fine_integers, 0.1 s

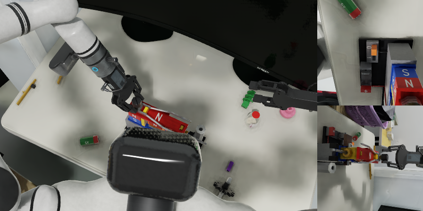R 345 -204 282, 26 88 -38, 5 38 92, 52. L 325 89 189, -17 -47 -87, 95 -32 -1, 34. Camera -44 -20 981, 42 5 -91, 13 -99 0
34466,-20378,28188,2840,24469,16191,5179,32466,8917,18871,22557,16328,-6087,3434

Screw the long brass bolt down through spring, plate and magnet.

34468,-20379,28185,2864,24453,16188,5164,32730,8712,19100,24023,17033,-3555,3584
